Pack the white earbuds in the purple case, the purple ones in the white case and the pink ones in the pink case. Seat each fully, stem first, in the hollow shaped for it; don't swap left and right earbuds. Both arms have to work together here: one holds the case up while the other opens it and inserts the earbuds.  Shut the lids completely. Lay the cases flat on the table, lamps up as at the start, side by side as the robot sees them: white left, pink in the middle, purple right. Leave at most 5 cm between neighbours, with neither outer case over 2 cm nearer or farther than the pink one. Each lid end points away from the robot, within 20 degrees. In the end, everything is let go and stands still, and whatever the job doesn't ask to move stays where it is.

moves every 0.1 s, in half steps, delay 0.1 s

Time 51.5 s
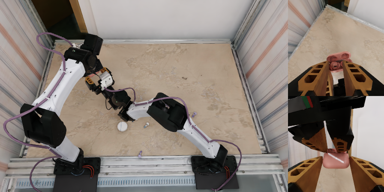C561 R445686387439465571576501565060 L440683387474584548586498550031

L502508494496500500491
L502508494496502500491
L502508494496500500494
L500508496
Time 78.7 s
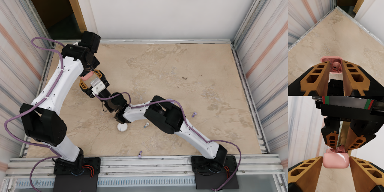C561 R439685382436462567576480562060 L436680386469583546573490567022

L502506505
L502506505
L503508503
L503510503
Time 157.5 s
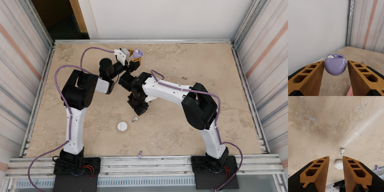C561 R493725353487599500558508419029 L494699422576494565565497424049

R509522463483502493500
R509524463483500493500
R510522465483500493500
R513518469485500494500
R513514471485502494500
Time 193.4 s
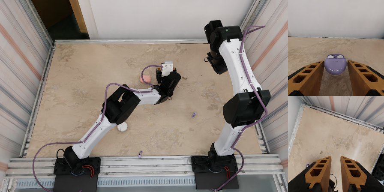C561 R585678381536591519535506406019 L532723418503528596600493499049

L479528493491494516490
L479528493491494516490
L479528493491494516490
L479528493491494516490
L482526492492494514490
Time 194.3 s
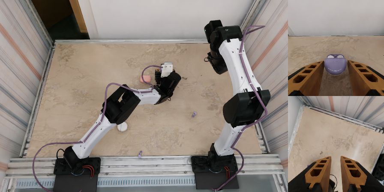C561 R586678381537591519534506406019 L530725418499531595600498501049

L496508498
L496508498
L496506498
L498520495492500503490
L498532490484500502490
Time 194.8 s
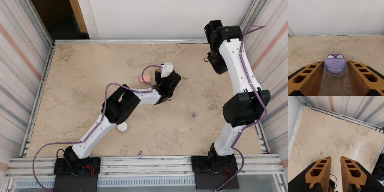C561 R586678381537591519534506406019 L530726418499532595600498502049

L498538484480500502490
L502538479476500501490
L508530477476502501490
L513522475475504498490
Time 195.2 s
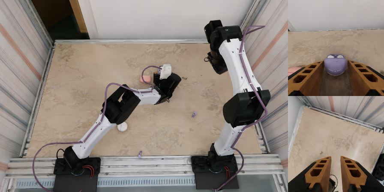C561 R586678381537591519534506406019 L528731415496539592600501504049

L517512475476506496490
L521510472474506495490
L520514469473508497490
L519512467472508499490
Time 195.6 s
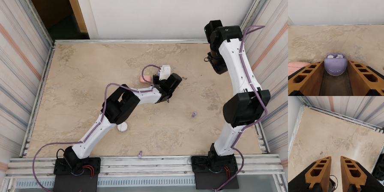C561 R586678381537591519534506406019 L527734414495547588600500506049

L520508469475508498490
L522496475478508495490
L519498476479508498490
L520500474479508498490
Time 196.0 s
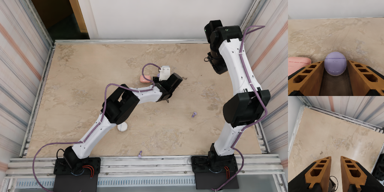C561 R586678381537591519534506406019 L527736412495554584600501506049

L520500474479508498490
L519500476479508498490
L519502476481508498490
L517502477483508499490
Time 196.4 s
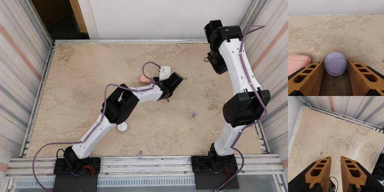C561 R586678381537591519534506406019 L527736411495558581600500506049

L516502478483508499490
L515502480486508498490
L515502480485508500490
L515502480485508500490
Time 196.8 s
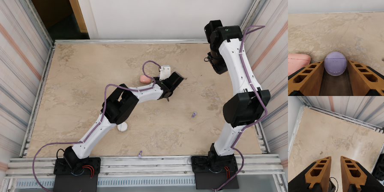C561 R586678381537591519534506406019 L528736410495561579600500506049

L515504480483508499490
L514504482484506497490
L514504482486506498490
L512504483486506498490
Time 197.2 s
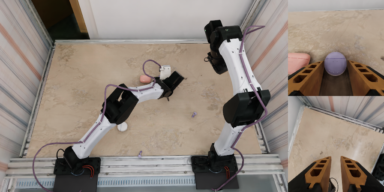C561 R586678381537591519534506406019 L528736409496563577600500505049

L512504483486506498490
L511506485485506500490
L511506485487506501490
L510506487489506500490
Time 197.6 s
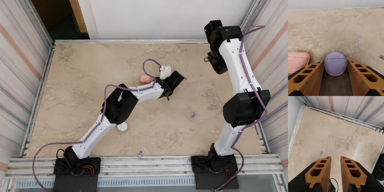C561 R586678381537591519534506406019 L528736408496565576600500504049

L509506489492504499490
L509506489492504499490
L509506489492504499490
L509506489492504499490
L509506489491504501490
L509506489491504501490
L509506489491504501490
L510506491492504499490
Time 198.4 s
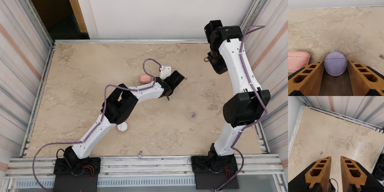C561 R586678381537591519534506406019 L528736408496566575600500504049

L510506491492504499490
L510506491494504499490
L508506492496504500490
L507506494
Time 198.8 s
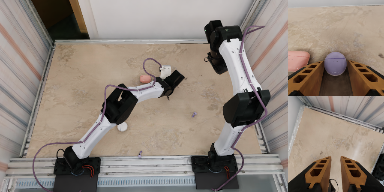C561 R586678381537591519534506406019 L529736408497567574600500504049

L507506494
L507506494
L508506492
L507506494
L507506494
L508506492
L507506494
L507506494
L507506494
L507506494
L507506494
L503502497498502499520
L500496500500500500520
L500496500500500500518
L497496501
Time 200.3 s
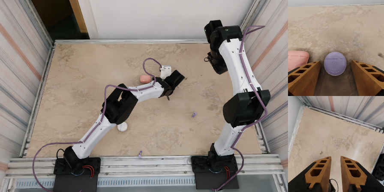C561 R586678381537591519534506406019 L529737408497568574600500503067

L497474501
L499452502
L500426500
L503400499
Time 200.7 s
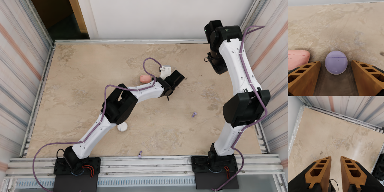C561 R586678381537591519534506406019 L528736407496569573600502503067

L500376485
L498358469504502500500
L489374459499512508500
L480402455493520517500
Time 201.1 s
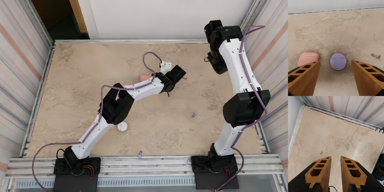C561 R586678381537591519534506406019 L527722405496569572600503503067

L472442449485530524500
L463478445480536533500
L457498443475540537500
L457498443476542535500
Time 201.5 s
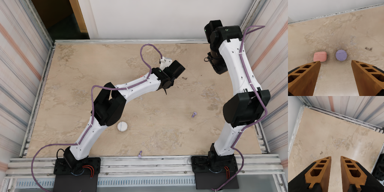C561 R586678381537591519534506406019 L524716399497573568599512491067

L455490444477542534500
L451480446478542530500
L448478448479542528500
L444482448479544528500
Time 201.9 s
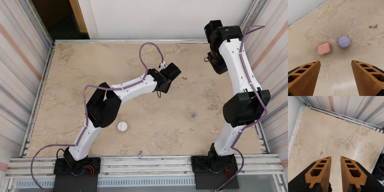C561 R586678381537591519534506406019 L518717391497581558592525469067

L441488444477544527500
L442492443477544527500
L442492438476546525500
L442492436477546523500
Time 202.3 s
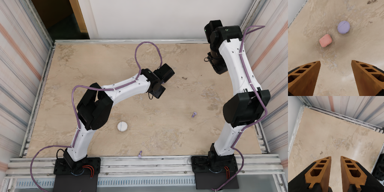C561 R586678381537591519534506406019 L509717381497588548578532446067

L440492433475546522496
L440494433476546520500
L438496430474548519500
L436498425472548519500
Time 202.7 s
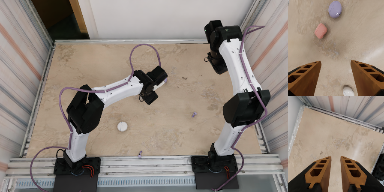C561 R586678381537591519534506406019 L502717373498592539564532430064

L437500423471548516500
L437500419471550516500
L436502416472550514500
L435502413471550512500
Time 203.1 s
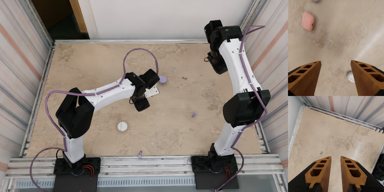C561 R586678381537591519534506406019 L493717362498596527542526413064

L434504411469550511500
L435504409468550508500
L436506410469550506500
L441506414472546505500
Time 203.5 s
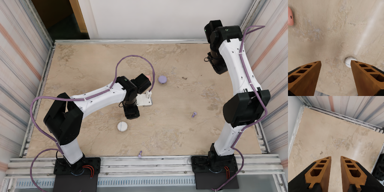C561 R586678381537591519534506406019 L485718352498599517523517404064

L453506428474538504500
L461512438480530502500
L466518446480526502500
L467520451482522501500
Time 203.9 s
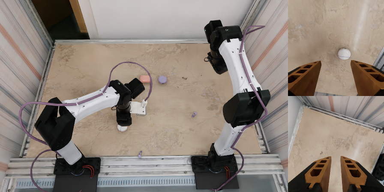C561 R586678381537591519534506406019 L479719343498600507504507400064

L473514460485518500500
L479514467489512500500
L486514477492508499500
L488518482494506499500
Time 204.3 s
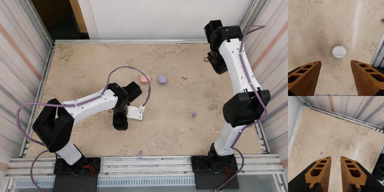C561 R586678381537591519534506406019 L476722339497600503499503400064

L493518486494504498500
L494520489
L494518489
L494514489
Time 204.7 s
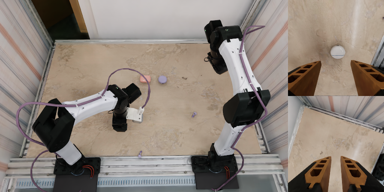C561 R586678381537591519534506406019 L476724339497600502498502400064

L496510489
L494510489
L494510489
L492510488
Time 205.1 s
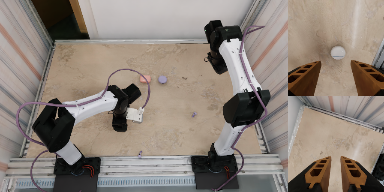C561 R586678381537591519534506406019 L476724339498600502498502400064

L492508488
L492508488
L492508488
L492508488
L492508488
L492508488
L494508489
L497504492
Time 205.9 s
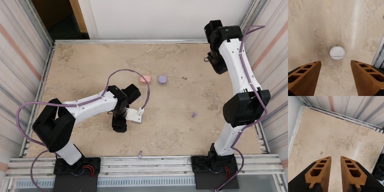C561 R586678381537591519534506406019 L475725338498600500497500400064

hold
hold
hold
L501512498
L501524498
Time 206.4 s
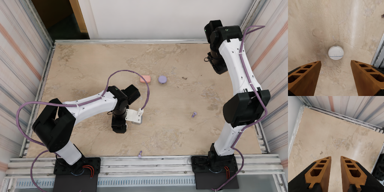C561 R586678381537591519534506406019 L475726337498600500497500400064

L501534498
L504538500
L506530502
L506530502500498500500
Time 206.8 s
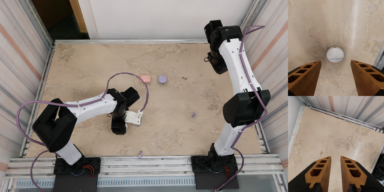C561 R586678381537591519534506406019 L475729337498600500497500400064

L504530502
L502528501
L500528500
L500528500
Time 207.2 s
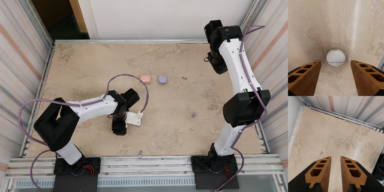C561 R586678381537591519534506406019 L475732337499600501497501400064

L498526499
L498528499
L500528500
L500524500
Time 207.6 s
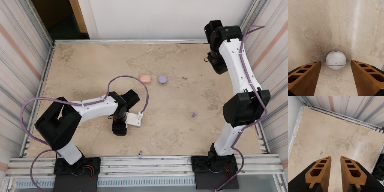C561 R586678381537591519534506406019 L475734337499600501497501400064

L498518499
L498514499
L496512498
L497512497
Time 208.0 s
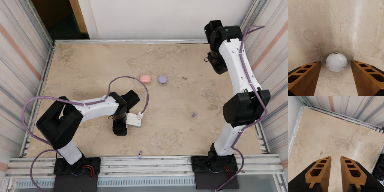C561 R586678381537591519534506406019 L475735338500600502497502400064

L497512497
L497512497
L497512497
L497512497
L497510497
L499506497
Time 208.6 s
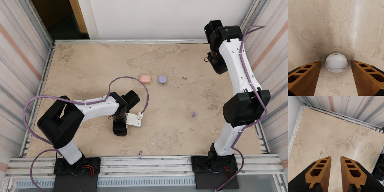C561 R586678381537591519534506406019 L475736337499600501497501400064

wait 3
L498504499
L496506498
L496504498
hold
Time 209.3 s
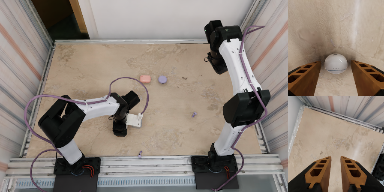C561 R586678381537591519534506406019 L475737337498600500497500400064

L500500500500498500460
L500500500500498500460
L500500500500498500460
L500500500500498500460
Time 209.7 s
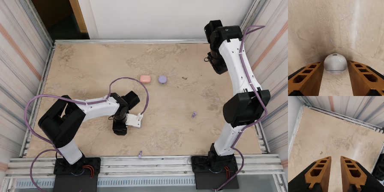C561 R586678381537591519534506406019 L475737337498600500497500400049

L500500500500498500460
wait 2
L499478502
L501456503
L501434503500506500490
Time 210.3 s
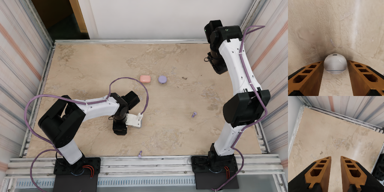C561 R586678381537591519534506406019 L474737337498600500498499400049

L505416504503512499490
L507426505503526497490
L504442502503540499490
L502462501500550500490
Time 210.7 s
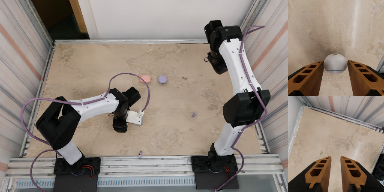C561 R586678381537591519534506406019 L476730338498600500491500400049

L506470502500556500490
L511472505501558498490
L513474506501558498490
L513478506500560500490
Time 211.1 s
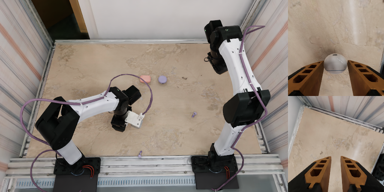C561 R586678381537591519534506406019 L476728339499600501468501405049

L511482505499560502490
L512486503499562502490
L513486501499562502490
L513486501499562502490
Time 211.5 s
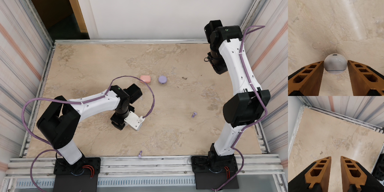C561 R586678381537591519534506406019 L478727340499600501448501415049

L514484504499562502490
L514486504499562502490
L513486501499562502490
L513486499499562502490
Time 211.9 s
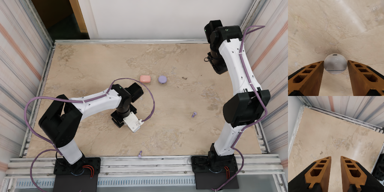C561 R586678381537591519534506406019 L479727342500600502428501431049

L513486499499562502490
L515490500498558504490
L513496499498554504490
L511512496498544504490
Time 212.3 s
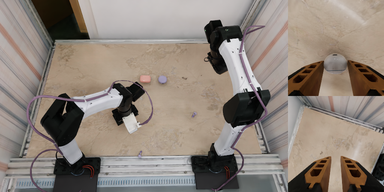C561 R586678381537591519534506406019 L480727343500600502413501450049

L509522495499534502490
L509520495500526500490
L507524494500518500490
L507522494500514500490
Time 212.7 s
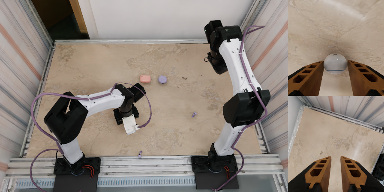C561 R586678381537591519534506406019 L481731343499600501408500461049

L507522494500512500490
L507520494500510500490
L507516494500510500490
L505516493500510500490
